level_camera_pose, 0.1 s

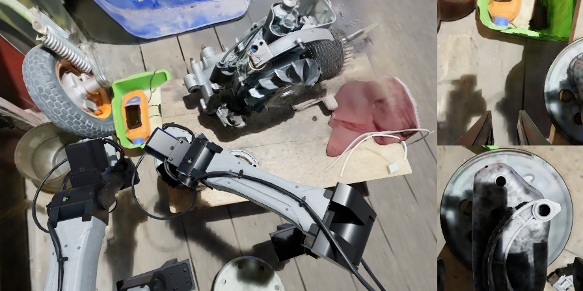R -93 641 140, -22 94 26, 77 0 64, 98. L -256 621 108, -14 91 39, 94 -1 34, 21. Camera 750, 0 96 27, 100 0 0
R477660285478594526577500564098 L436655277486591539594499534021

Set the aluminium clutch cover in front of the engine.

R479664284478594525577500564098 L436655277486591539594499534020
